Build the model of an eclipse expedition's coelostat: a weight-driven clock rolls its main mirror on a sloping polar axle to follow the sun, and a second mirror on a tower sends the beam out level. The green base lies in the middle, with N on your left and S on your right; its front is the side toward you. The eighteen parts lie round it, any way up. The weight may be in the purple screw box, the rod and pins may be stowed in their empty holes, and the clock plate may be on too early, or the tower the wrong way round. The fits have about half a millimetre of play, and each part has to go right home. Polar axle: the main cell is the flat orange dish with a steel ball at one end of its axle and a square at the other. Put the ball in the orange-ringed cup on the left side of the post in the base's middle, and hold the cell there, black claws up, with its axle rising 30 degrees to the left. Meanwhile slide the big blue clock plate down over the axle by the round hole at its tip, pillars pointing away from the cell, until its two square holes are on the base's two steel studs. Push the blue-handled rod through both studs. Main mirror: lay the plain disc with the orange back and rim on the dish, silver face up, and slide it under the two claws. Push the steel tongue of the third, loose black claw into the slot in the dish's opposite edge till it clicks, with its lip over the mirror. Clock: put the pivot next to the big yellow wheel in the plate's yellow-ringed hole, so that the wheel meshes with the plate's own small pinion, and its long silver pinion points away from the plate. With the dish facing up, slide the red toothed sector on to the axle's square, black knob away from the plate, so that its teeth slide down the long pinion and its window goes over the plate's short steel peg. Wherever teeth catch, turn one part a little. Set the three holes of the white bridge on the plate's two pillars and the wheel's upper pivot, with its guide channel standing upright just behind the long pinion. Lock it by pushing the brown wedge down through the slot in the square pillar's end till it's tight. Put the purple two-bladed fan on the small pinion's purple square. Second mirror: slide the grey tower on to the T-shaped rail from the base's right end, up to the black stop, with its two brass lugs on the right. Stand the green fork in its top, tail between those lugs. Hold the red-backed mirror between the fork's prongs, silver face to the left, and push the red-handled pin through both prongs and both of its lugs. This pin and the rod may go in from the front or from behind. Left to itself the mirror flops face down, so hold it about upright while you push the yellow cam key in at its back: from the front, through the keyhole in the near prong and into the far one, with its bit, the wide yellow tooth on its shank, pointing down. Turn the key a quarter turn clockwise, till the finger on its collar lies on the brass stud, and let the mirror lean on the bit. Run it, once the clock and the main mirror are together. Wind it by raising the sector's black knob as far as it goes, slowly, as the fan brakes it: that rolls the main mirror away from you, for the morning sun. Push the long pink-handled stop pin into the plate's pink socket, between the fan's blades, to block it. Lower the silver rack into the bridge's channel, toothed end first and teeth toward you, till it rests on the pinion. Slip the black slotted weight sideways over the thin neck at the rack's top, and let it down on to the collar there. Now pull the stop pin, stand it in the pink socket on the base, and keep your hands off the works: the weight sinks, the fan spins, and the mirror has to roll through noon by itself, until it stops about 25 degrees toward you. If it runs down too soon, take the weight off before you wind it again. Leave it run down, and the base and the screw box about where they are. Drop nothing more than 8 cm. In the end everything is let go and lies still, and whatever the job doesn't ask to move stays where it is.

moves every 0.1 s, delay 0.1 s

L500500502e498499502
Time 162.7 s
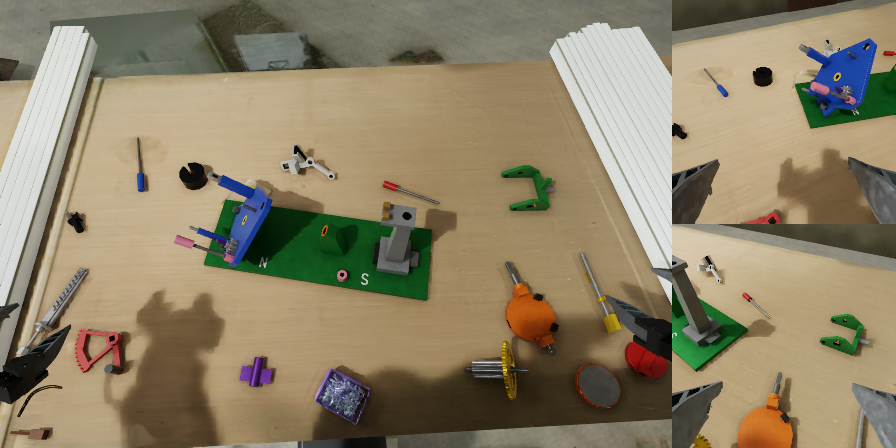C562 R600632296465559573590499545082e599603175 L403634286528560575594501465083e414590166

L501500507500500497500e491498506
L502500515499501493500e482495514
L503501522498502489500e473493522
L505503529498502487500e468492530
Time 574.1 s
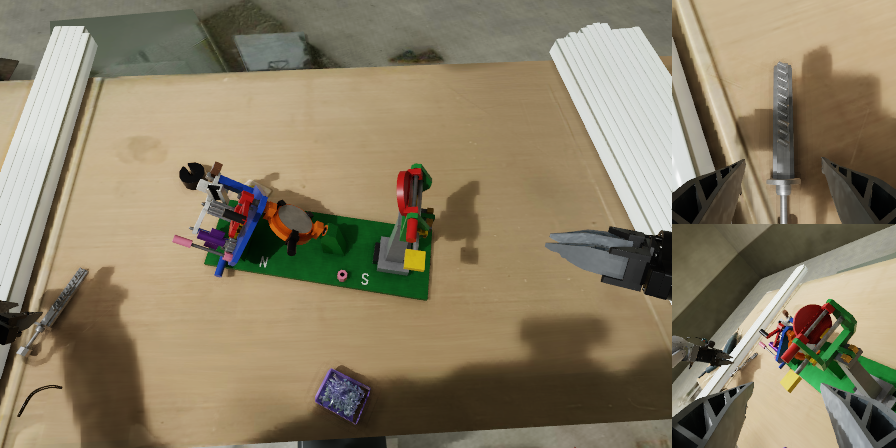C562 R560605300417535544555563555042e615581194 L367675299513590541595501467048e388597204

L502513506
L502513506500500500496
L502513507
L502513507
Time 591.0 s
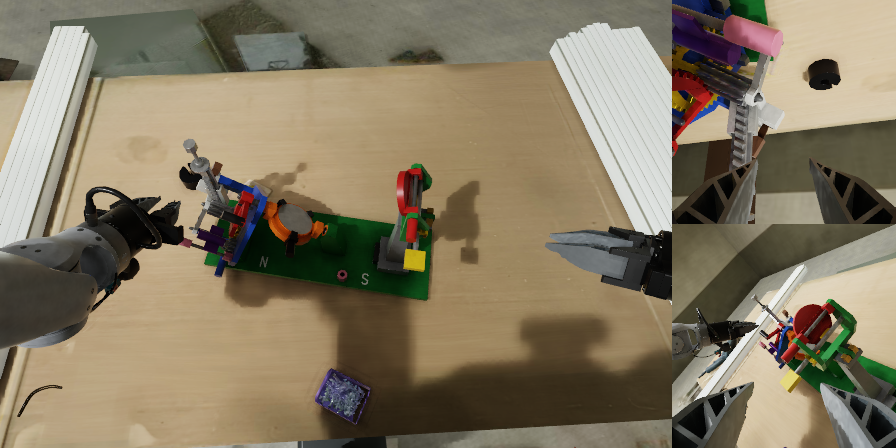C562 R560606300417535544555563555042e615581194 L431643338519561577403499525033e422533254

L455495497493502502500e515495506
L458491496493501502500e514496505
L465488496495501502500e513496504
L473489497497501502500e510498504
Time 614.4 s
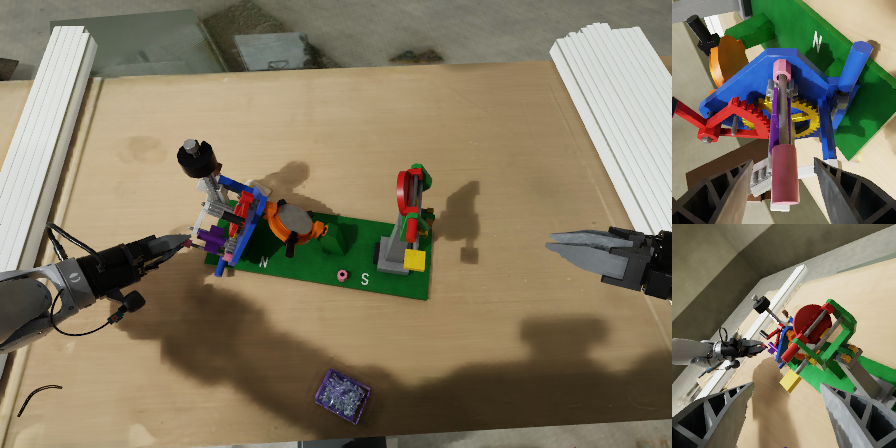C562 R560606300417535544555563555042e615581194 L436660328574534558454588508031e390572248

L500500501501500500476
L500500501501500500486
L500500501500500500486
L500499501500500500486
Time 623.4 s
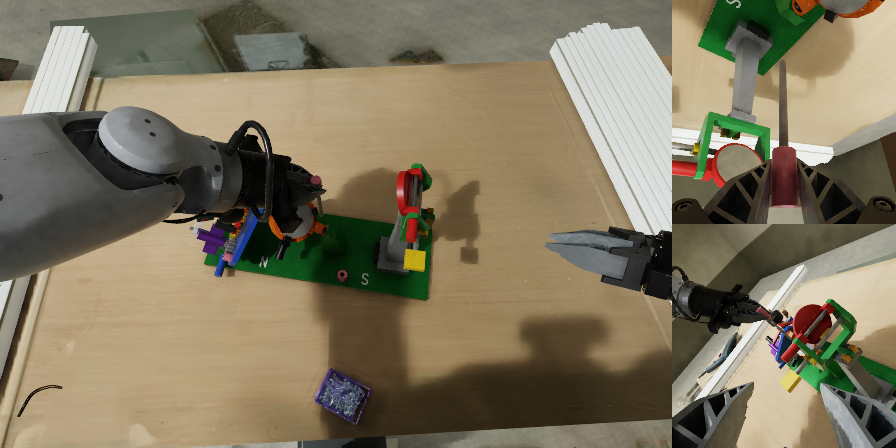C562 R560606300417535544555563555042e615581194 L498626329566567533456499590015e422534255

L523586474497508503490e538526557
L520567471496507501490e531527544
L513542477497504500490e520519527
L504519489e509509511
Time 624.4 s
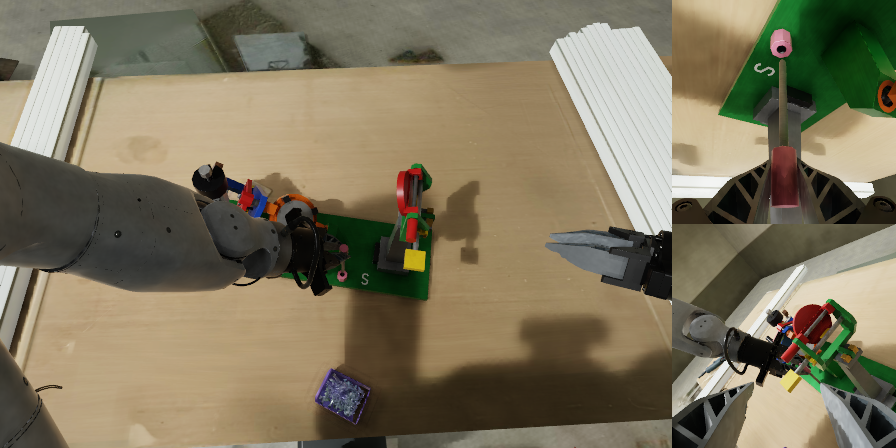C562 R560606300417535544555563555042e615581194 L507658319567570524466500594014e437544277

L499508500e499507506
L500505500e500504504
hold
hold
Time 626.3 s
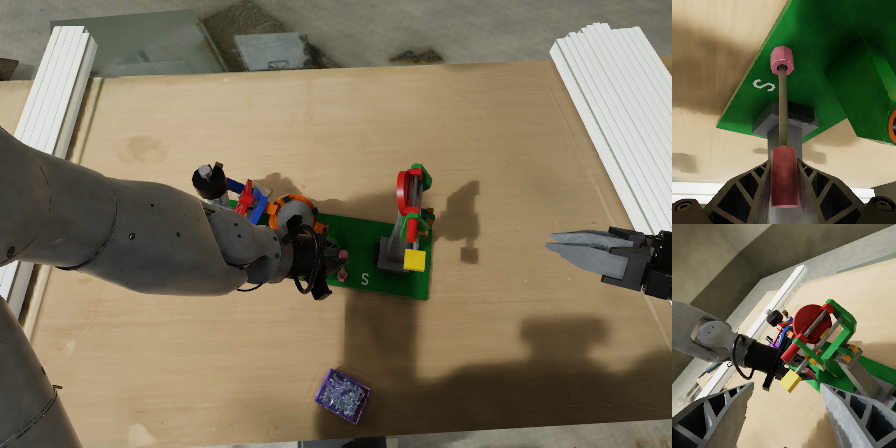C562 R560606300417535544555563555042e615581194 L506664319567570524466500594015e438548280

L499502500
L499502500
L500503500
L500504500
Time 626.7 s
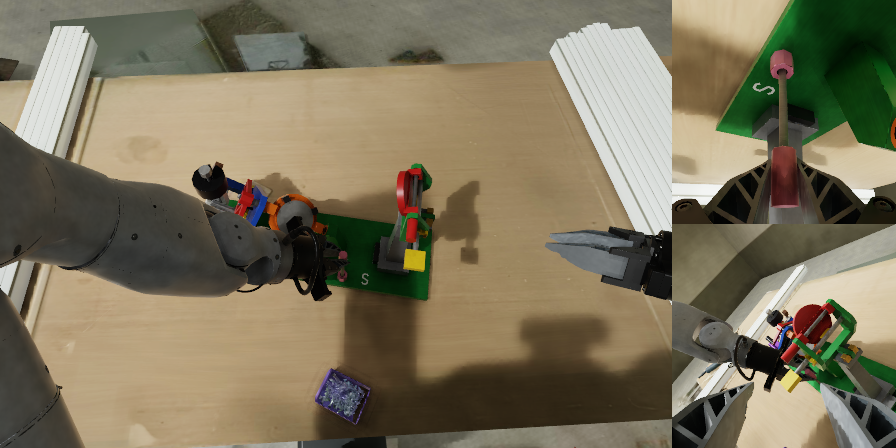C562 R560606300417535544555563555042e615581194 L506665319567570524466500594015e438549281

L500504500
L500504500
L500502500
hold
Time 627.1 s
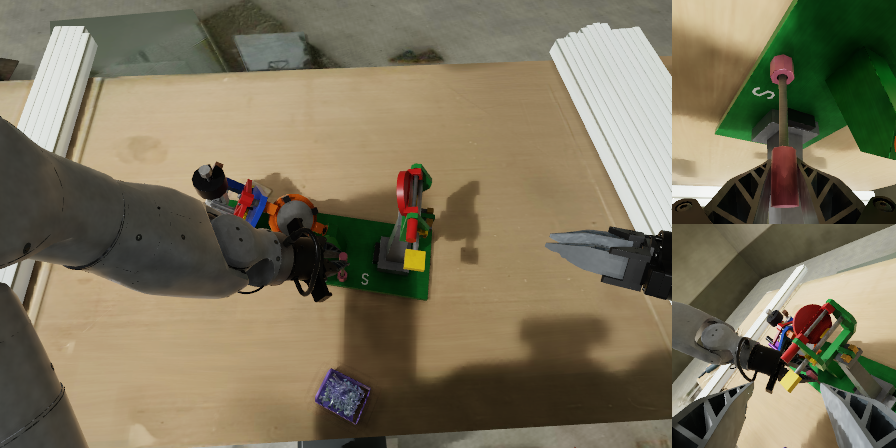C562 R560606300417535544555563555042e615581194 L506666319567570524466500594015e438550282

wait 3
L500500500500500500525
L500500500500500500525
L496495498500500500520
L492491497
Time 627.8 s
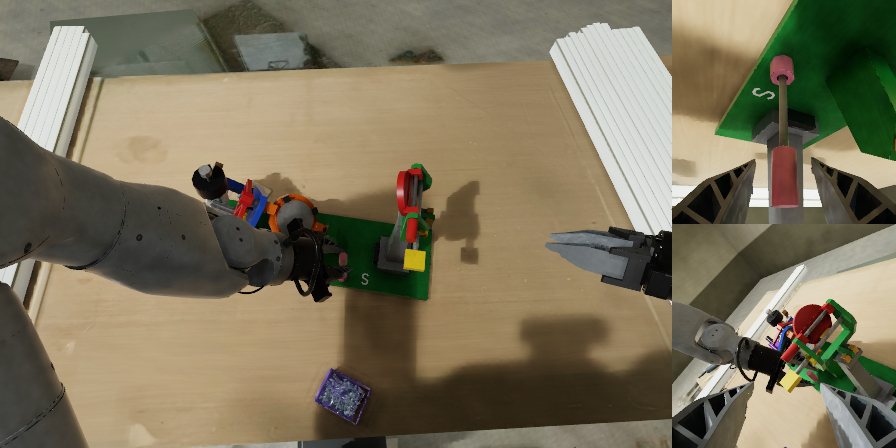C562 R560606300417535544555563555042e615581194 L506666319567570524466500594037e438550281

L489488496
L489488496
L484483494500500500505
L479478493500500500505
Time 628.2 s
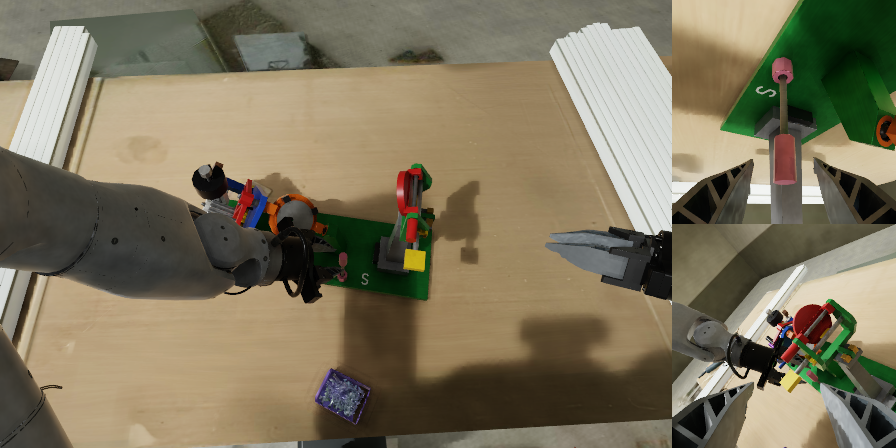C562 R560606300417535544555563555042e615581194 L502662317567570524466500594039e435546277

L476475493500499500507
L477475493500499500505
L477475493501499500505
L477475493
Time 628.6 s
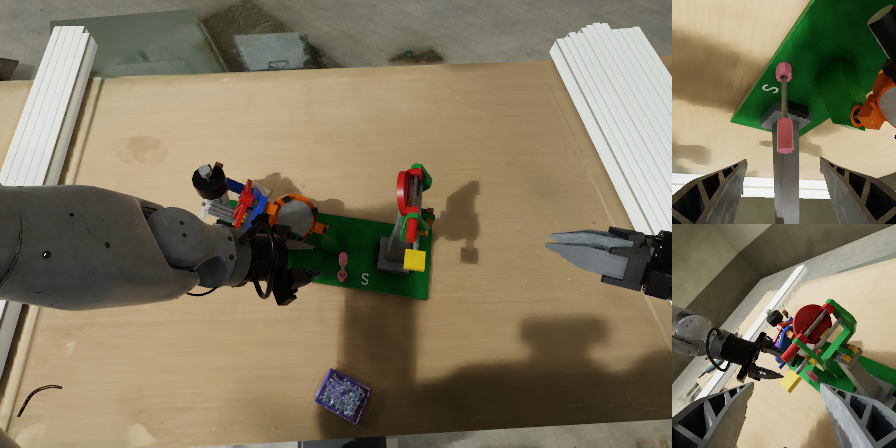C562 R560606300417535544555563555042e615581194 L493653314567570524466501594047e430538267

L476475493
L476474493
L486484496
L496494500
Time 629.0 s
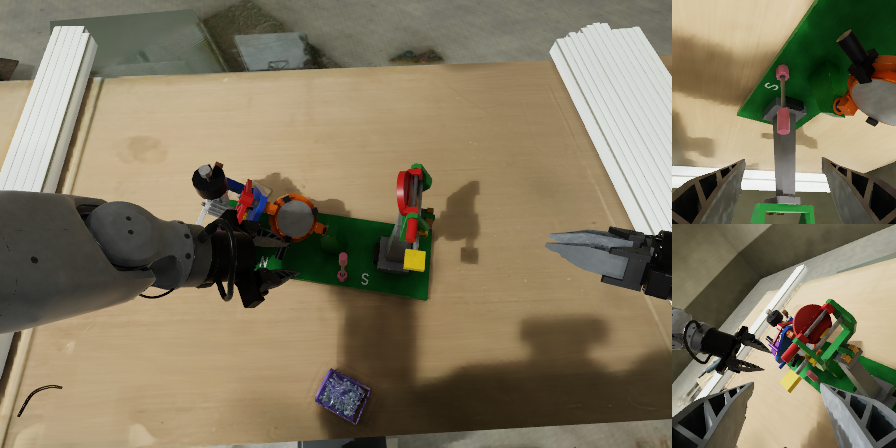C562 R560606300417535544555563555042e615581194 L484644311567570524466500594049e426533257

hold
hold
hold
hold
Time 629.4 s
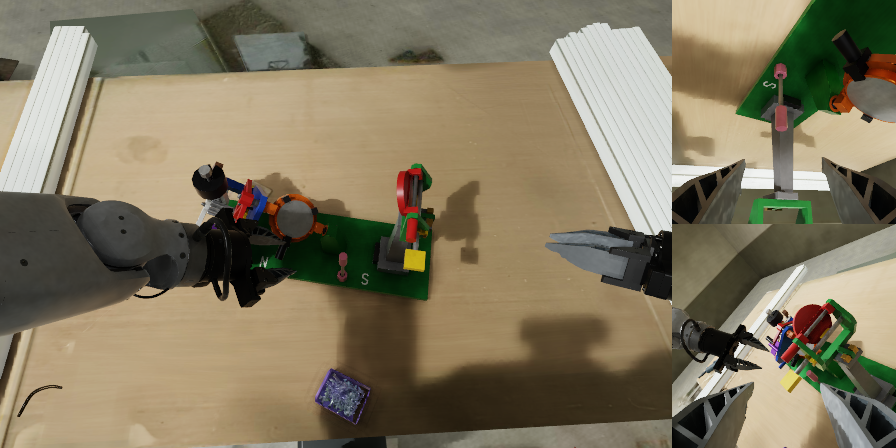C562 R560606300417535544555563555042e615581194 L484643311567570525465500594049e425532255

hold
hold
hold
hold
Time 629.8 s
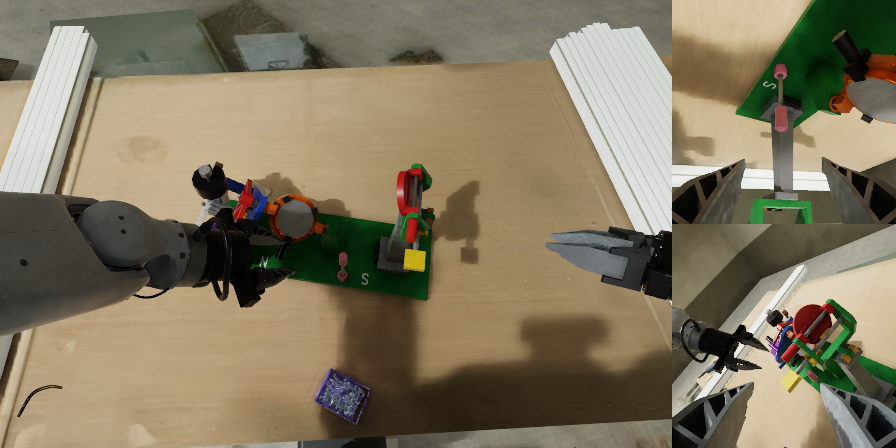C562 R560606300417535544555563555042e615581194 L484643311567570525465500594049e425532255

hold
hold
hold
hold
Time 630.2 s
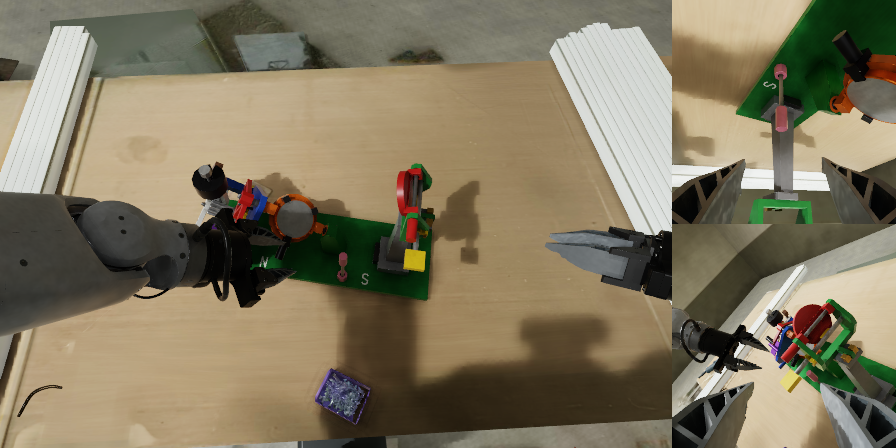C562 R560606300417535544555563555042e615581194 L484643311567570525465500594049e425532255

done
